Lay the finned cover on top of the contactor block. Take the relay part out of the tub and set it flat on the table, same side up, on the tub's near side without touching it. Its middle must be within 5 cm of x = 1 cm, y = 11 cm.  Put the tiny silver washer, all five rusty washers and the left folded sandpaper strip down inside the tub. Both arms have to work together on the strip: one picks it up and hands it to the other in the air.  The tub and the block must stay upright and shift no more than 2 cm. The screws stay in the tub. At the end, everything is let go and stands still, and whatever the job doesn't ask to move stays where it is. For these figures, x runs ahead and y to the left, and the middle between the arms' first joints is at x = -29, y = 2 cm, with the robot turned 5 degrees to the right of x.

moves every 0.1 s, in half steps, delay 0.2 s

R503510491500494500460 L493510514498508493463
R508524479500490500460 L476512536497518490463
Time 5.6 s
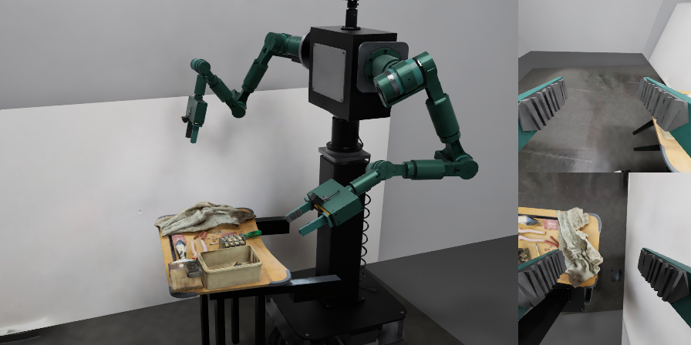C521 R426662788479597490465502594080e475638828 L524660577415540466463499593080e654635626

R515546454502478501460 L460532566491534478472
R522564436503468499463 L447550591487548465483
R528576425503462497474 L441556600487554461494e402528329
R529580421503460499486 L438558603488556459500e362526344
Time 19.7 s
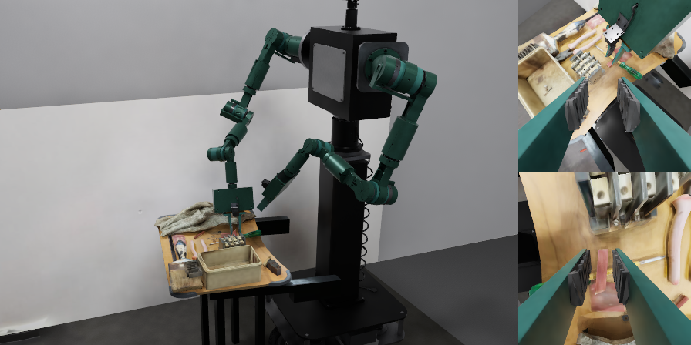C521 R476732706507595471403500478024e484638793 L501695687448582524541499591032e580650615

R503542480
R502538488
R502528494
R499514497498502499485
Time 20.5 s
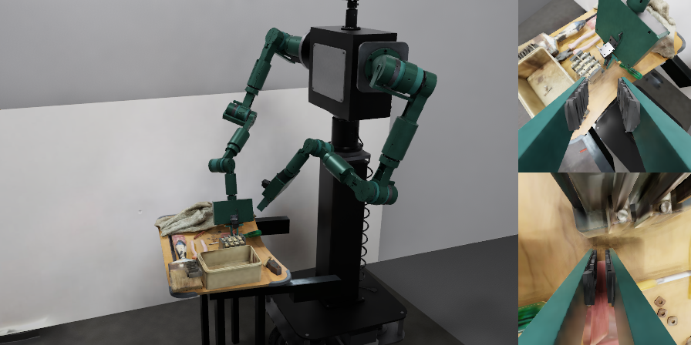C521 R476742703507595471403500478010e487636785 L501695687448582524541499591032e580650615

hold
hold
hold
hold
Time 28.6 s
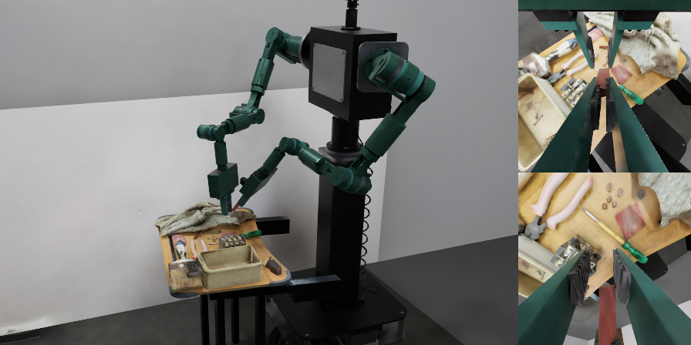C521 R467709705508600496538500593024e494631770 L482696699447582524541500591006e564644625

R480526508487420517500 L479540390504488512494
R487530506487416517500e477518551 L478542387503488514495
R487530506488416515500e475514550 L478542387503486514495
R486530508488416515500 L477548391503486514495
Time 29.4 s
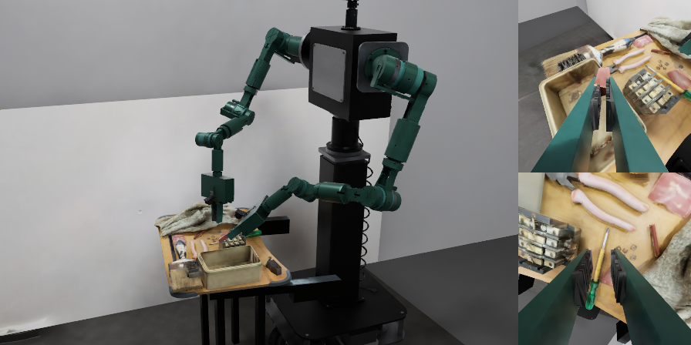C521 R458719707498598480427512568020e484636787 L473712656429568517524500597006e581649602

R489528507488418515500 L480570503
R490528505488422515500 L486548508
R490526503488426515500 L495532507
R493540502493456508500 L499516502500500500519
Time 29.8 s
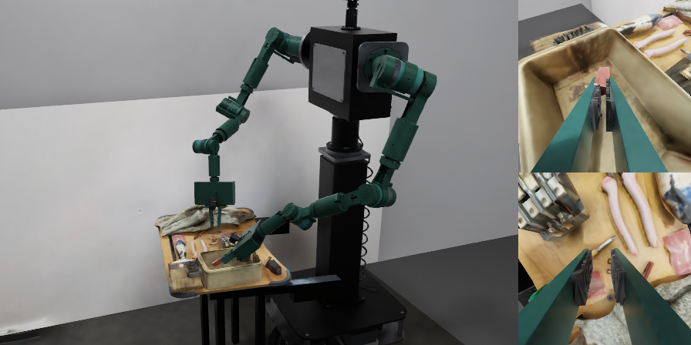C521 R457725709502596472402507517020e479635793 L469728650428568516522501598006e580650607

R494552500497488501500 L499504502500500500519
R498550499 L508486496500500500513
R501542498 L517470496
R501520496 L535440487e539502448
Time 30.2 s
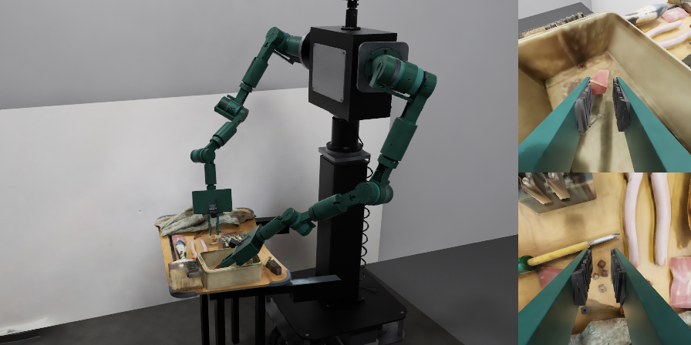C521 R455735710506595469402500482020e478634791 L468732651428568516522500598023e580650610

R501504496 L549416478e551498432
L528422442498500493500
L503438405495500485500
L485446392496498483500
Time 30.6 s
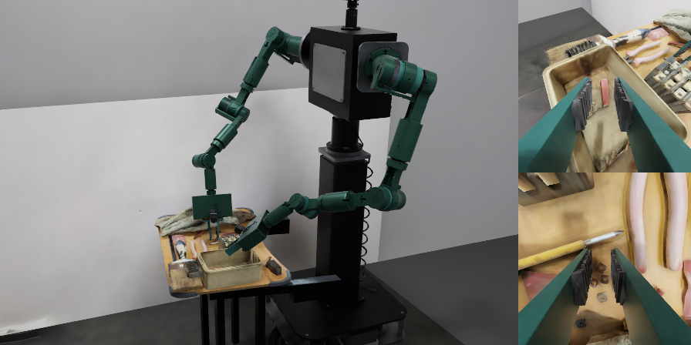C521 R455739710506595469402500482020e479633787 L474717649428568517523499597024e585649599

L478452394497498484500
L481466425497500490500
L487478450498500495500
L496492477
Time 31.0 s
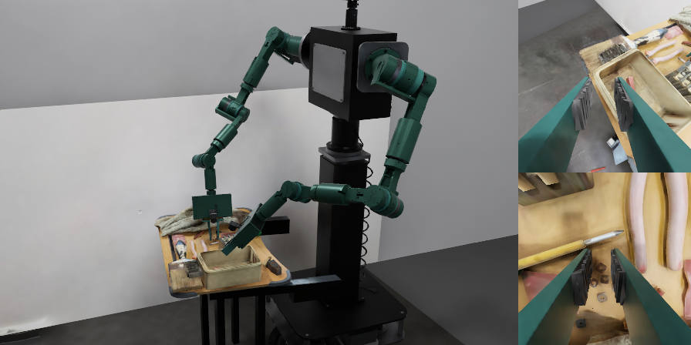C521 R455739710506595469402500482020e479633787 L471706628436575514522500598024e579641580

L498496493
hold
hold
hold
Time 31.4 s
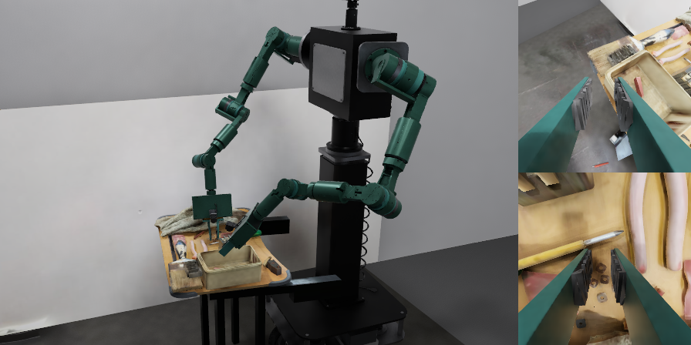C521 R455739710506595469402500482020e479633787 L471705623438577514522500598024e577638576

R503506499
R504512495
R501510496
R499506497
hold
R501502498
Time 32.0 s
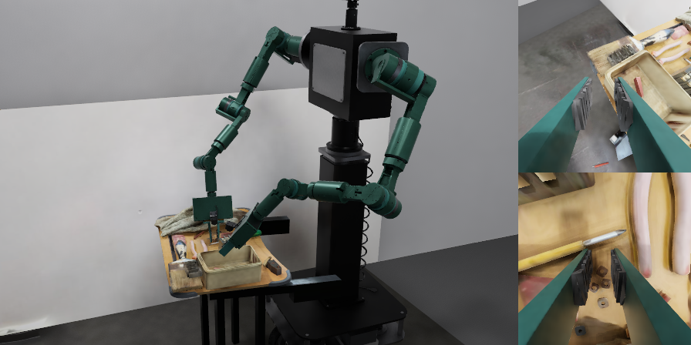C521 R455741709506595469402500482020e480632784 L471705623438577514522500598024e577638576

hold
hold
hold
hold
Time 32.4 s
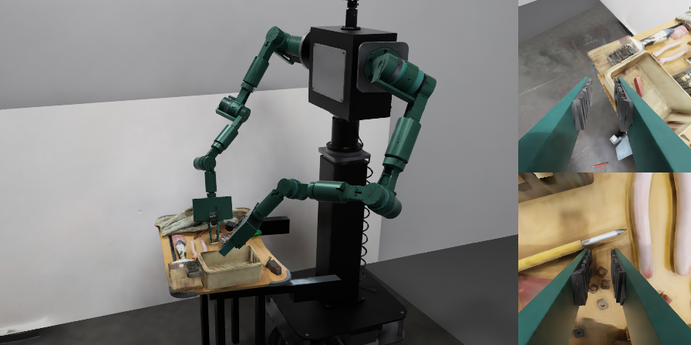C521 R455742709506595469402500482020e480632784 L471705623438577514522500598024e577638576

hold
R500502500
hold
hold
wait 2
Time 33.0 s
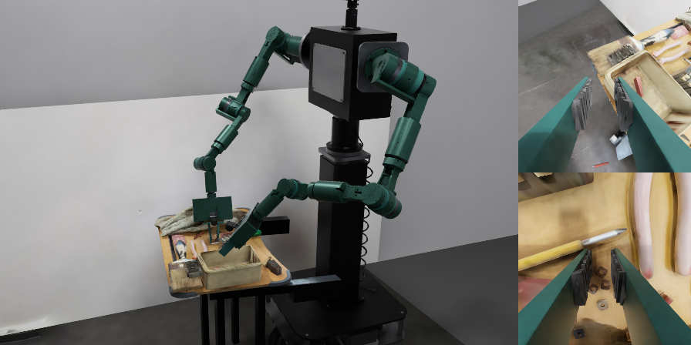C521 R455742709506595469402500482020e480631783 L471705623438577514522500598024e577638576

hold
R500502500
hold
hold
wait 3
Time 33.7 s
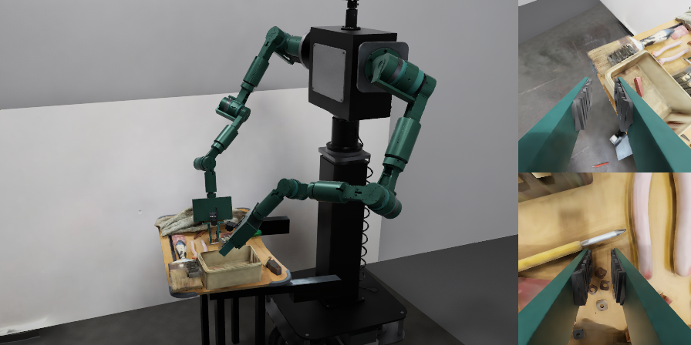C521 R455742709506595469402500482020e480631783 L471705623438577514522500598024e577638576

R500502500
hold
hold
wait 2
R500500500499498502489
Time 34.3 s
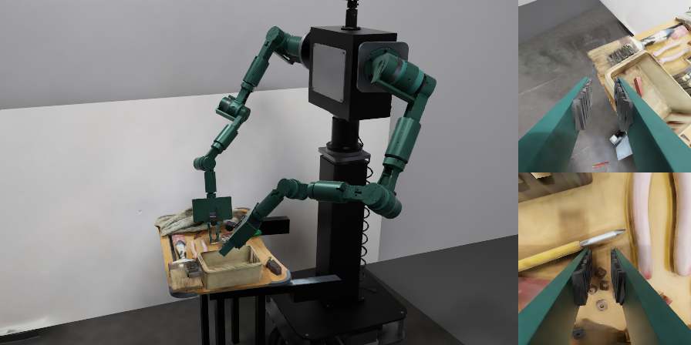C521 R455742709506595469402501482020e480631783 L471705623438577514522500598024e577638576

R500500500499498502489
R500502500500500500495
hold
hold
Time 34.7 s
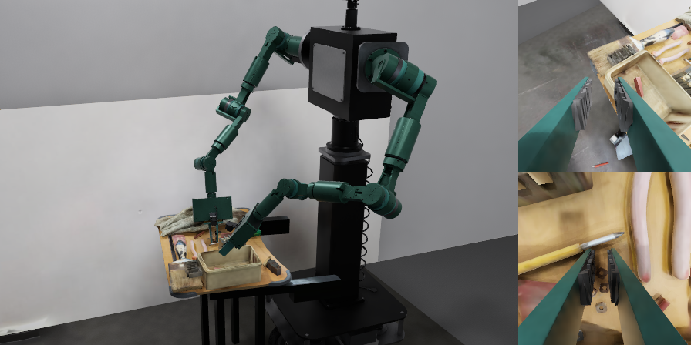C521 R455742708506594468402500482014e480631783 L471705623438577514522500598024e577638576

R499500502500500500504
hold
hold
hold
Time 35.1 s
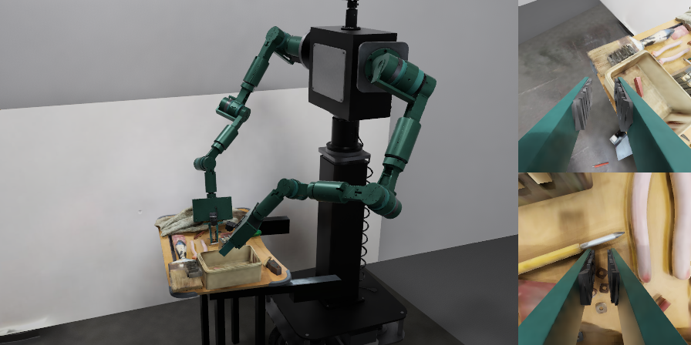C521 R455742708506594468402500481014e480631783 L471705623438577514522500598024e577638576

R500484500
R500468500
R519446505
R539428510
R570438518
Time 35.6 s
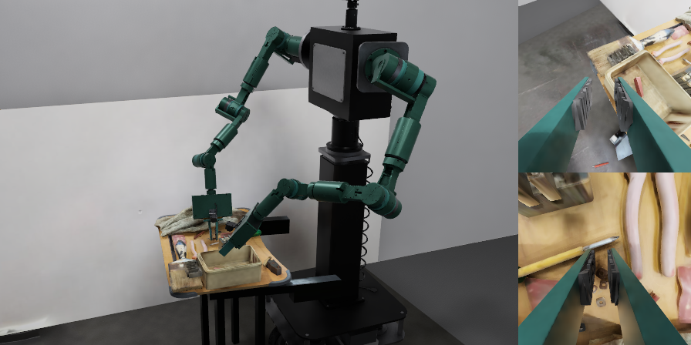C521 R456736707506594467402500482014e480633788 L471705623438577514522500598024e577638576

R590452521499498502500
R601458510
R599458497499500502500
R584466459492502505500
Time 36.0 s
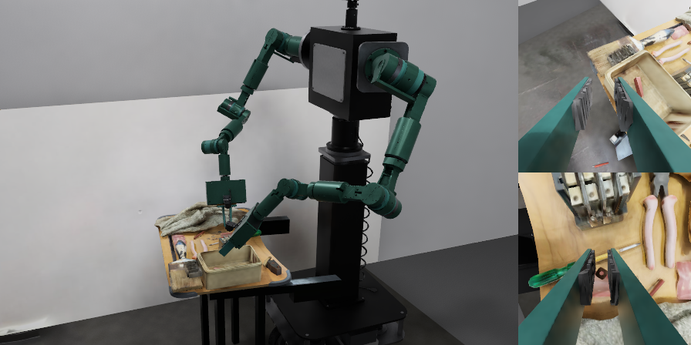C521 R471723709505594467402499482014e481639801 L471705623438577514522500598024e577638576

R572476428485502507500e558524475
R557482410482502508500e563518457
R551488404485504507500
R536490398485504507500
